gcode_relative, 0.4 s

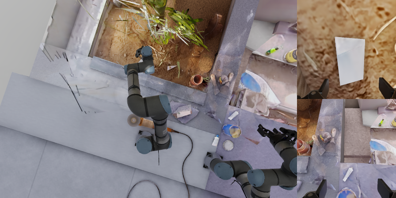R 379 -360 425, 50 1 -87, 2 -100 0, 87. L 660 490 -36, 0 0 -100, 96 -29 0, 87. Camera 282 353 1422, 5 2 -100, 30 -95 0

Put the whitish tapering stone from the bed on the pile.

T1 G91 G1 X0.0 Y0.0 Z0.0 A0.0 B0.0 C0.0 S87.6
T2 G91 G1 X-0.1 Y-0.8 Z0.3 A0.0 B0.0 C0.0 S87.6
